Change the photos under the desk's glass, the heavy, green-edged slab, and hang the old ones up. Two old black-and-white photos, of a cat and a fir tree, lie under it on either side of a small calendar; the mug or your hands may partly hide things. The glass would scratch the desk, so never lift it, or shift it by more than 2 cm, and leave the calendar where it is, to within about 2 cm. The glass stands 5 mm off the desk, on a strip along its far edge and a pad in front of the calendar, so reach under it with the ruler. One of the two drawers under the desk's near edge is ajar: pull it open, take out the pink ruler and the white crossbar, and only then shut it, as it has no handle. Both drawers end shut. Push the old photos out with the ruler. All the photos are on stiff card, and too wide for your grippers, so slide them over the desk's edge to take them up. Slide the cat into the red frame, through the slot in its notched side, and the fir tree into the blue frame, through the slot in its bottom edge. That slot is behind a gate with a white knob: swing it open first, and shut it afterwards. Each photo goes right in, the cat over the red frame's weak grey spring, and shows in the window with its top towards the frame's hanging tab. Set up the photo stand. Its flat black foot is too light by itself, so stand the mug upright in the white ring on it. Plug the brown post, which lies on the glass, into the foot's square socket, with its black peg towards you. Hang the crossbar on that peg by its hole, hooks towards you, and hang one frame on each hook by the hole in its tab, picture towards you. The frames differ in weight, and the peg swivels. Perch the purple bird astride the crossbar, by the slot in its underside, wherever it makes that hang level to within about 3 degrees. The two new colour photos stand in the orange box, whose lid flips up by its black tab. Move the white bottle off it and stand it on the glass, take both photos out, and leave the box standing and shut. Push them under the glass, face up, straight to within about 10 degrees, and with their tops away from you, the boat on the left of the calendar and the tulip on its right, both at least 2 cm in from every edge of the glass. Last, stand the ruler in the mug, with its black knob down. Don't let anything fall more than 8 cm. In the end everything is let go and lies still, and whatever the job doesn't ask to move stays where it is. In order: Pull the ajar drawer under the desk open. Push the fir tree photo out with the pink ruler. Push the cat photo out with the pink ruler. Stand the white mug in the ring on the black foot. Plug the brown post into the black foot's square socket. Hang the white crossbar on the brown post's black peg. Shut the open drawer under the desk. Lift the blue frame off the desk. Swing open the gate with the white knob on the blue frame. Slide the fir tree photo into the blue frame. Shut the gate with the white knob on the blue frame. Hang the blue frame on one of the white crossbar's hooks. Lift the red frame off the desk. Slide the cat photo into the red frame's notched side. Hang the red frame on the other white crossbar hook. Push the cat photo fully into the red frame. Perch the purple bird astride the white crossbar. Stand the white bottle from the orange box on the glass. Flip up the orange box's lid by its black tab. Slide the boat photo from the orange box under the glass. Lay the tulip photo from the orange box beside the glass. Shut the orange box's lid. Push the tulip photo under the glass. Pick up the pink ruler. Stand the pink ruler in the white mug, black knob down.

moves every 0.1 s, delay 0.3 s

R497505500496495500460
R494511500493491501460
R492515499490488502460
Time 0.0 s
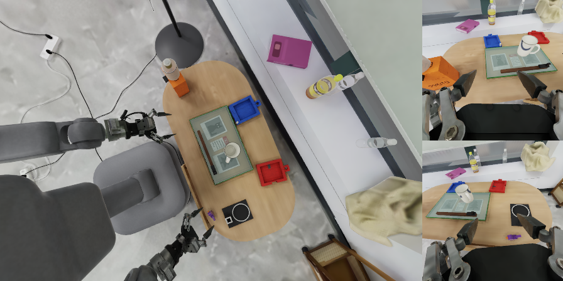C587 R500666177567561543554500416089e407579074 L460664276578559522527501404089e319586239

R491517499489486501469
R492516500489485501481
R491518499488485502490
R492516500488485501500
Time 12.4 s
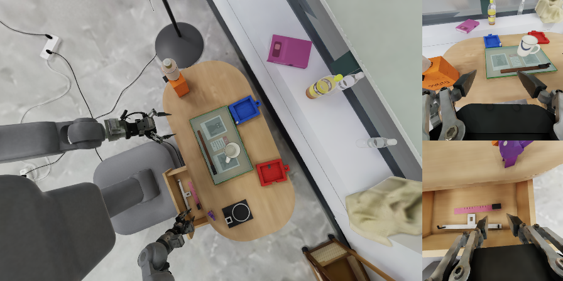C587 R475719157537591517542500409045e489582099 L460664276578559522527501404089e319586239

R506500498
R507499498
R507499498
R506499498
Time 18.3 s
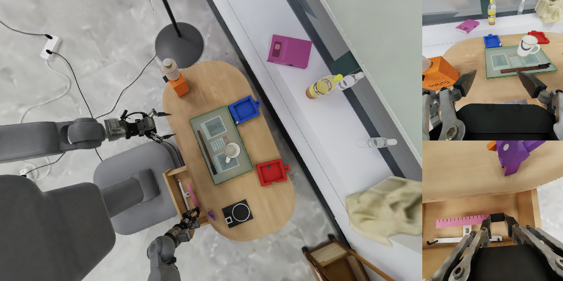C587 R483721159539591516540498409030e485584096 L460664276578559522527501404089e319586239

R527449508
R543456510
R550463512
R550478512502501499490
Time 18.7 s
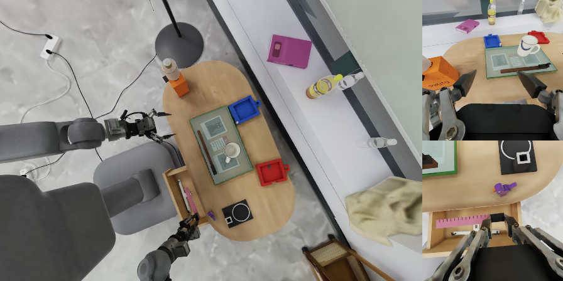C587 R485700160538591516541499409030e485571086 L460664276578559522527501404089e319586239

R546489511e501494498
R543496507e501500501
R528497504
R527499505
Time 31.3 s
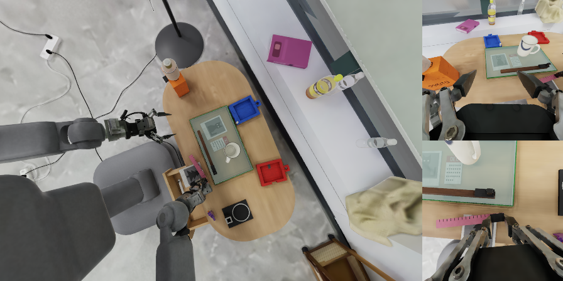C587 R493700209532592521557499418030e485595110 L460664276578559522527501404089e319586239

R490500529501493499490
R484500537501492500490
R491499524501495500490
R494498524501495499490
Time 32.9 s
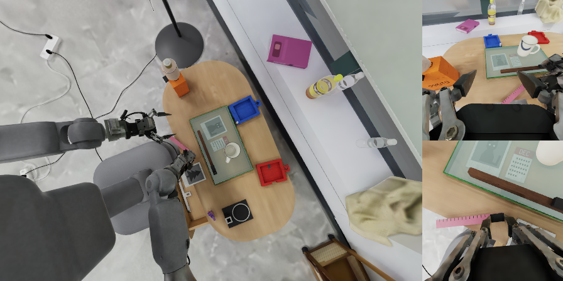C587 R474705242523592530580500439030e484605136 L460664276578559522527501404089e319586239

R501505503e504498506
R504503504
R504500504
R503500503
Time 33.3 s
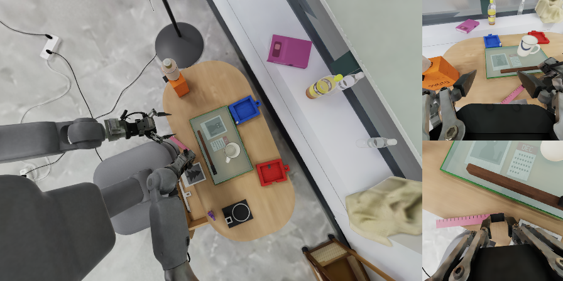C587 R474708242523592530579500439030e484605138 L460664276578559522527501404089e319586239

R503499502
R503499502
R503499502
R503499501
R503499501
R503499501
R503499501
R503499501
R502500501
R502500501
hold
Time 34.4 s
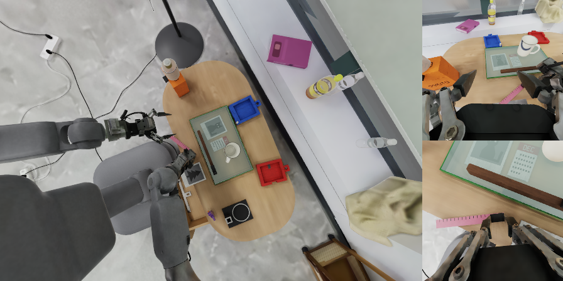C587 R475708243523592531580500439030e484605139 L460664276578559522527501404089e319586239

hold
R501500501500500500517 L502503494502506501460
R501500501500500500517 L505506487503512502460
R497486496501498499515 L507508483504516503467
R492472493503496498506 L507509481505518504486
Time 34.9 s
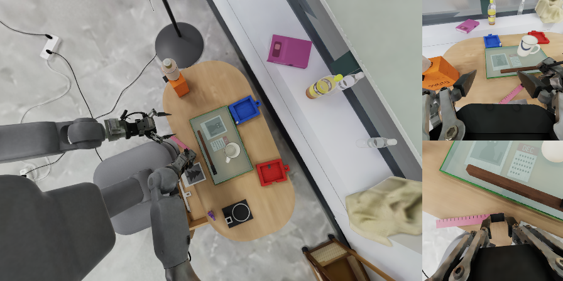C587 R475708243524592531580500439030e484605138 L460664275578559522525502403084e319586240

R494468484503495498500 L507509482505517503495
R496471477503495498500 L506508484504515503500
R500477479502496498500 L504507488503512503500
R501481477502497499500 L505506489503511502500
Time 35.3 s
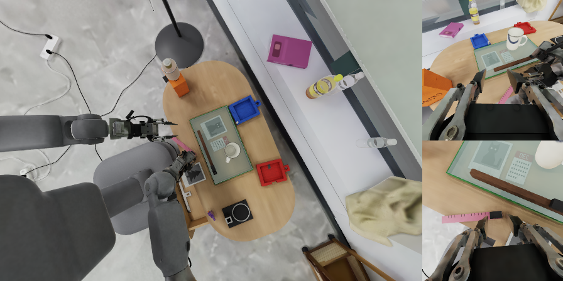C587 R474702240524591534581500442045e486603134 L463667268579561507502509400048e320587252

R504481473502497499500 L505507486503513502500
R504484471501497500500 L504507487503512502500
R504484472501497500500 L505507489504512503500
R505482470502497499500 L505508486504513503500
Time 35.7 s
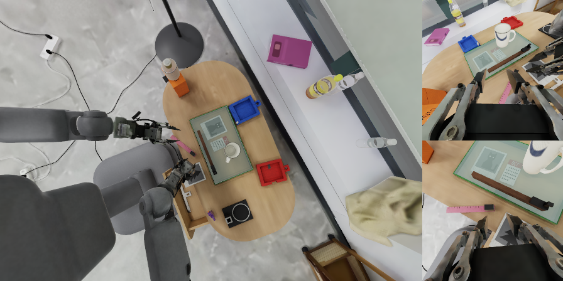C587 R475694231525589538584499446045e489597122 L465670263577564496484513402047e322588262

R504483471502497499500 L506506488503512502500
R503484470501497499500 L504507487503512502500
R504483470501497499500 L505507487504513502500
R504484471501497500500 L505506488503512503500
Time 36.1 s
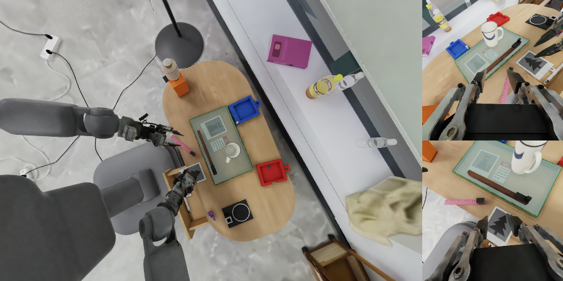C587 R477687219524588540587500450045e491588109 L467672257573567485466517408047e327590271

R505483471501497500500 L506507487504514503500
R506482470502497499500 L507509483505517503500
R503489481 L507510482505518503500
R500496493 L508509484505518503500
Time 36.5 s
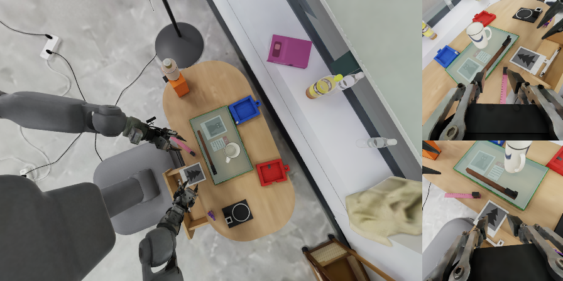C587 R479682207522588543589500454045e491577097 L469675252566571476449519416047e333592279

R498497502 L507509487505518504500
R499498502 L507509490505519504500
R499499502 L507510494506519503500
R499499502 L507510497506518503500
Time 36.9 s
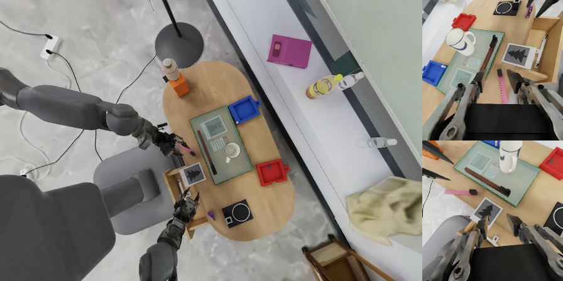C587 R481678200522587544590500456045e489570090 L471678244555576464428521434047e344596288

R499498501 L505510499505518503500
R499498501 L506509501505518503500
R499499502 L505510503505518503500
R499499502 L506509503505518503500
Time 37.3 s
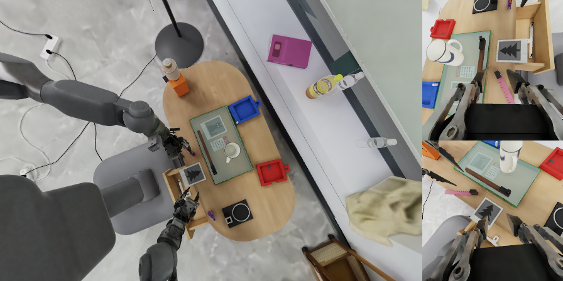C587 R481678200522587544590500456045e489570090 L473682241540581457412521458047e358599294

R499498502 L505510505505518504500
R499499502 L506509504505518503500
R499499502 L506510505505517503500
R499499502 L505510504505518504500
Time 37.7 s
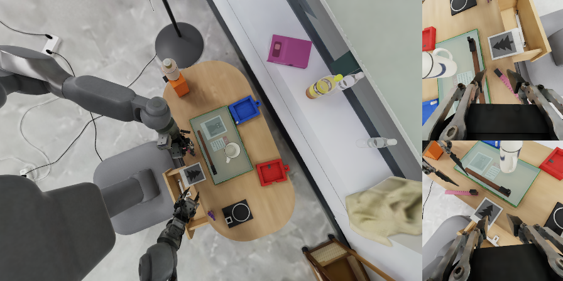C587 R481678200522587544590500456045e489570090 L474686241523586454403518485047e371601299

R499499501 L505510504505518503500
R499499501 L506509504505518503500
L504510504506518504500
L505509504505517503500e539493504
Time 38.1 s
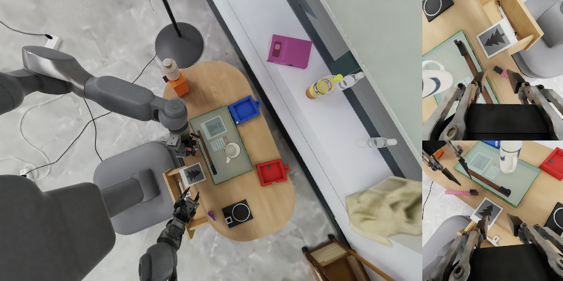C587 R481678200522587544590500456045e489570090 L475689243507590456402514513047e385603300

L503506503503510502500e527489509
L503506506504509502500
L502507504504512502500
L503506501503512502500
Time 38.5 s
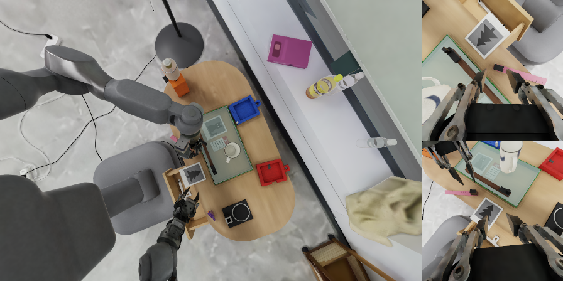C587 R481678201522587545590500456045e489570090 L477693243493592462407508537047e399602300

L502506503503512503500e529489503
L503507504504513503500e532486504
L503505505504508501500
L501502502
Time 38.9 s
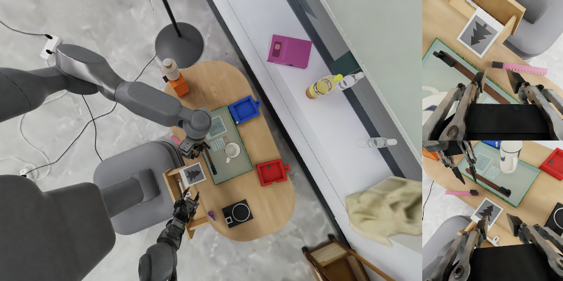C587 R481678201522587545590500456045e489570090 L477695244484593468414503552047e408601300

L499501502e503496503
Le503496503
L500500503
hold
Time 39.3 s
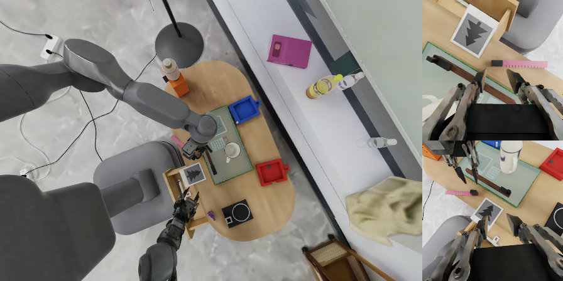C587 R481678201522587545590500456045e489570090 L478696245480594473420500559047e415598301

hold
hold
hold
hold
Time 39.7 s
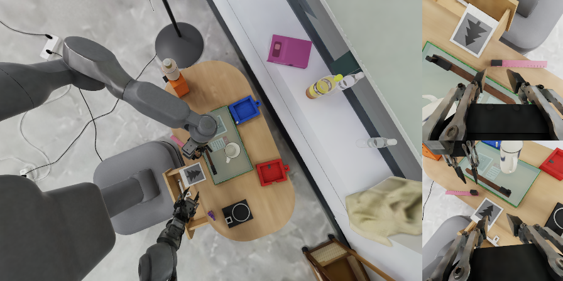C587 R481678201522587545590500456045e489570090 L478696245480594473420500559047e415597301

L498509497
L495517495
L493514495
L494512495e507496501
L497512495e509495502
L496512499
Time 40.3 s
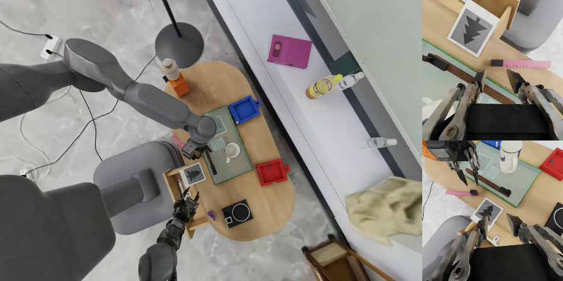C587 R481678201522587545590500456045e489570090 L477700245480594473419500559047e415597301

L498507498
L499505497
L498507496
L497508496e506498499
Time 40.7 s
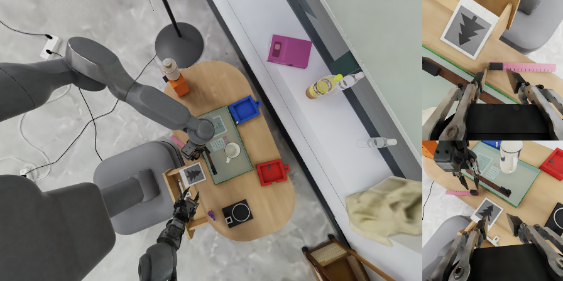C587 R480678201522587545590500456045e489570090 L476704244480594473419500559047e417597301

L497508495e506498499
L498508498
L499505498
L499502498
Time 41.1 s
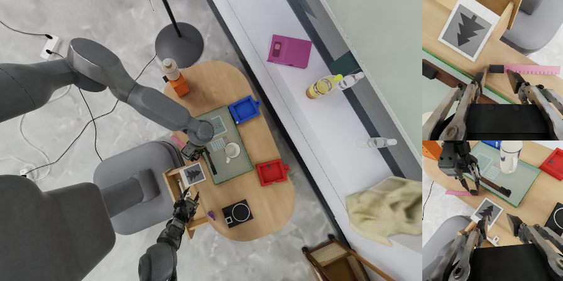C587 R480678201522587545590500456045e489570090 L475707243480594473419500559047e418597301

L499501498
L499501498
L499501498
hold
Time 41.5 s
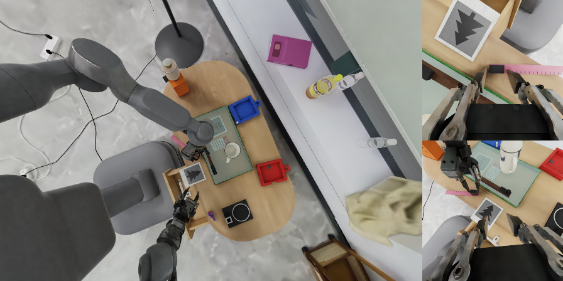C587 R480678201522587545590500456045e489570090 L475708243480594473419500559047e418597300

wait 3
L500500500500501500460
L500500500500501500460
L500500500500500500464
L501500501500500500471
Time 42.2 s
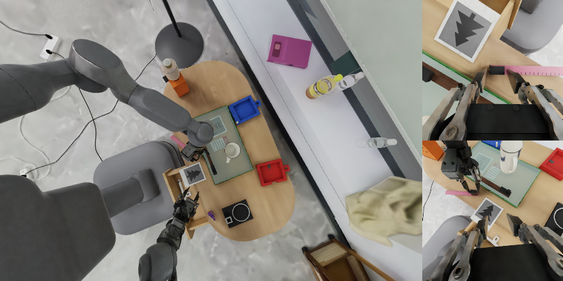C587 R480678201522587545590500456045e489570090 L475708242480594473420500559042e418597300

L501499501500500500471
L501500501500500500471
hold
hold
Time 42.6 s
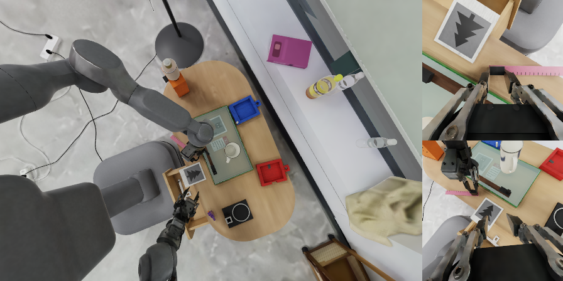C587 R480678201522587545590500456045e489570090 L475708242480594473420500560030e418596301

L500483504500499500490
L500466507500498500490
L501458524500492499490
L499460538500487499490
L495464549500485499490
L497463546500485499490e469468532
L498465546500483499490e471467528
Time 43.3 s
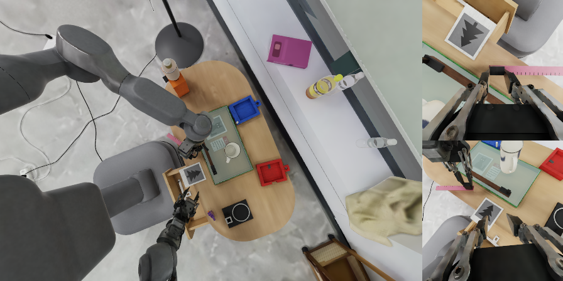C587 R480678201522587545590500456045e489570090 L473697248481594471415499553030e413591307

L499468547501483499490
L500477543501483499490
L504482536500483499490
L502489523500488499490
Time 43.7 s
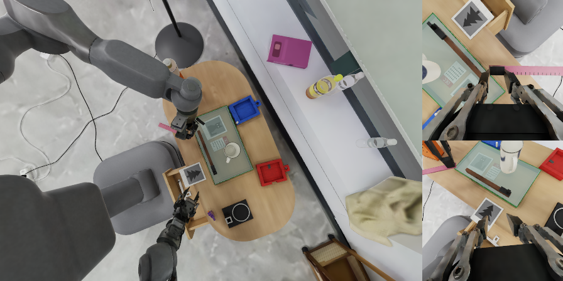C587 R480678201522587545590500456045e489570090 L470683268488594467405499531030e400580318

L503494523501487500490
L504496525500483500490
L506498532500481500490
L506500533501480500490
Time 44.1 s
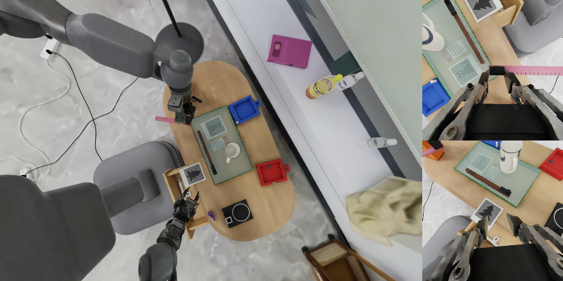C587 R480678201522587545590500456045e489570090 L471678281496594466401499510030e391574323

L507500531501480500490
L506500530500481500490
L506501531500480500490
L506501532501480500490
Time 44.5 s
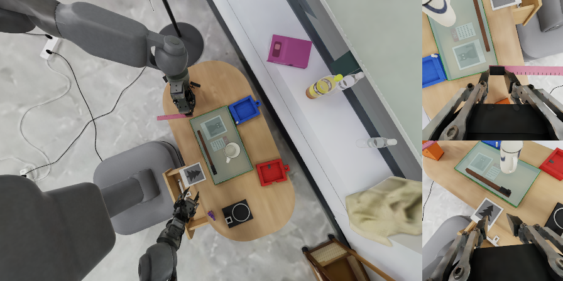C587 R480678201522587545590500456045e489570090 L473677291505594466401500483030e386571324

L505500532501481500490
L506500530500481500490
L506500531500480500490
L506500531501480500490
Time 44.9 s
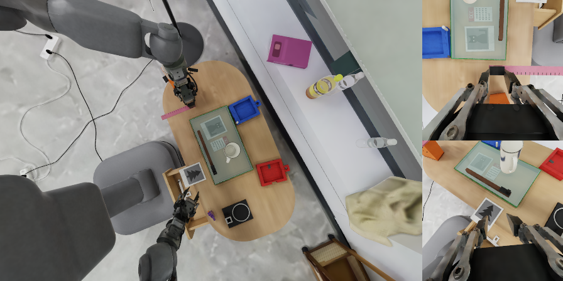C587 R480678201522587545590500456045e489570090 L476678303514594469410500457030e382570324

L505500532501480500490
L505500531500481500490
L505500532500481501490
L506500532500480500490
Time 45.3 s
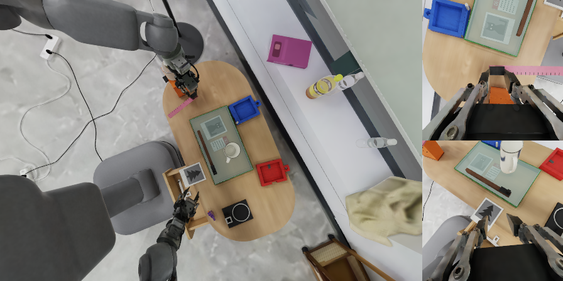C587 R480678201522587545590500456045e489570090 L478678314523594475426500433030e380570324

L507500530500480500490
L506500528500481500490
L508499528500481500490
L507500529500481500490
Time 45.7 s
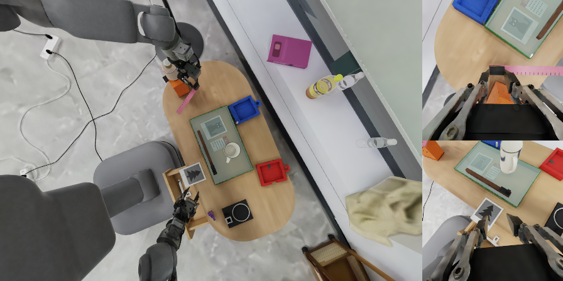C587 R480678201522587545590500456045e489570090 L480679327529594482448499415030e378571323

L507501529500481500490
L506501529500480500490
L509506524500480500490
L511511520500481500490
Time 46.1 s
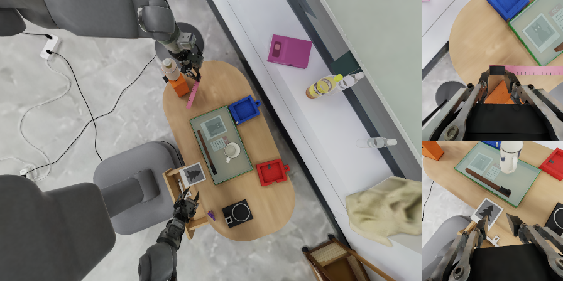C587 R480678201522587545590500456045e489570090 L483679338532594490473499404030e379573322

L514520513500482500490
L515527511501482500490
L515532502500484501490
L513529500500487501490
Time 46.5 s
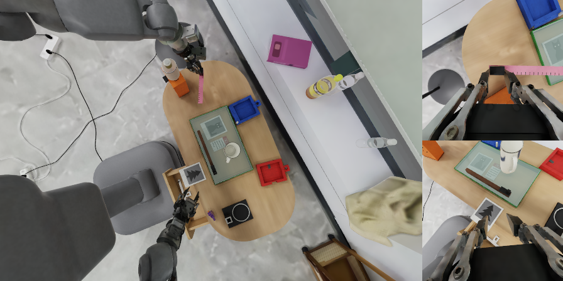C587 R480678201522587545590500456045e489570090 L487683347534594500502499400030e383576321

L512522501501490500490
L508515501500492500490
L506513500500493500490e513501499
L506511502500494500490e514497501
